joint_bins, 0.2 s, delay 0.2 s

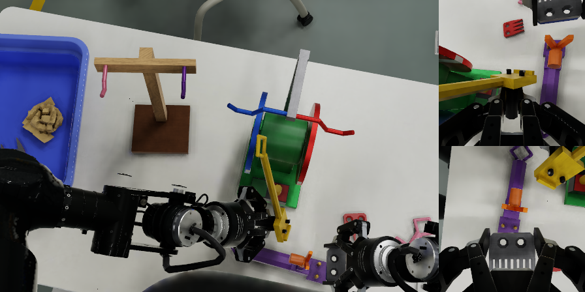R joints 66 -33 -27 89 42 -12 -15, 255 -127 92, 0 39 -92, 99 14 6, 62. L joints -50 13 6 -87 -35 25 -5, 303 -7 89, 34 -57 -75, -94 -18 -29, 17. Camera 78 32 1034, 35 9 -93, 25 -97 0

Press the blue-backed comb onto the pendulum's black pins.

145 122 119 143 92 140 128 62 124 136 130 120 133 118 133 0
